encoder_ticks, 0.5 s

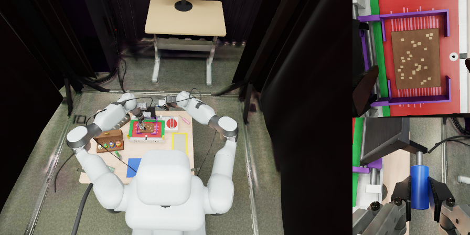R joints 22 73 -71 57 37 -13 -35, 693 92 176, 36 53 -76, 90 2 44, 20. L joints -17 -48 60 -74 -16 28 70, 554 187 132, 1 -22 -98, -100 -2 0, 95. Camera -104 -27 1366, 51 0 -86, 3 -100 2
2295,2883,1239,2695,2469,1901,1646,20,1853,1499,2729,1211,1866,2369,2847,95

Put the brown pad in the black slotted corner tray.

2295,2883,1239,2695,2469,1901,1646,8,1886,1468,2769,1270,1843,2326,2791,96
